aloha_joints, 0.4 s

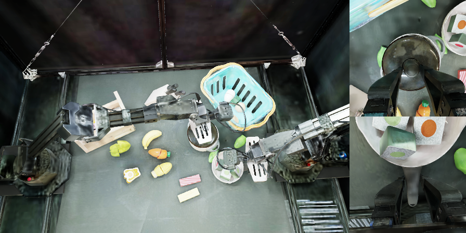R joints 9 -19 62 1 48 11, -32 -300 27, 0 -3 -100, 100 -1 0, 24. L joints 9 44 -38 1 69 -2, 91 -126 81, 5 -26 -96, -99 -16 -1, 26. Camera -252 -10 973, 42 -2 -91, -5 -100 0
[0.158, 0.769, -0.672, 0.010, 1.196, -0.027, 0.46, 0.164, -0.329, 1.075, 0.009, 0.836, 0.189, 0.42]

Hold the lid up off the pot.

[0.151, 0.748, -0.805, 0.002, 1.301, -0.025, 0.36, 0.253, -0.320, 1.048, 0.003, 0.838, 0.282, 0.31]
